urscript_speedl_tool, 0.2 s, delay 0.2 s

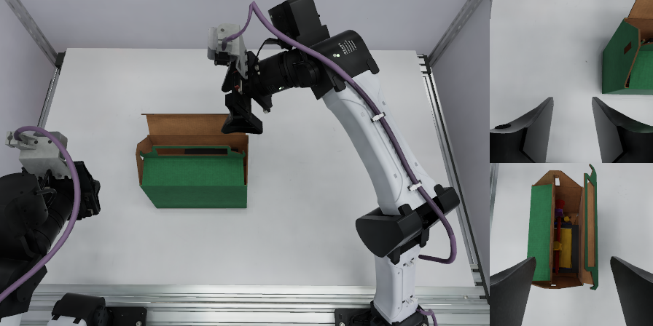R -31 543 364, -85 52 0, -1 -2 100, 88. L -305 626 237, -3 53 85, 100 0 3, 40. Camera 860, 0 91 42, 100 0 0

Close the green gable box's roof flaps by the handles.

speedl(in_tool([0.002, 0.003, -0.002, 0.00, 0.00, 0.00]), a=5) # right
rq_move(3) # right
speedl(in_tool([0.000, 0.000, 0.000, 0.00, 0.00, 0.00]), a=5) # left
rq_move(140) # left
